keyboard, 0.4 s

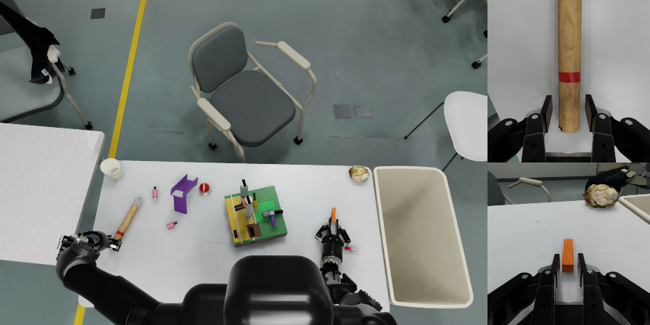R 358 1354 340, 20 30 93, 98 -1 -21, 25. L -511 1335 265, 9 96 25, 92 1 -38, 42. Camera 1372, 0 91 41, 100 0 0

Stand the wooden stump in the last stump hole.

R> d2 f2 w9 L> d1 f9 w2
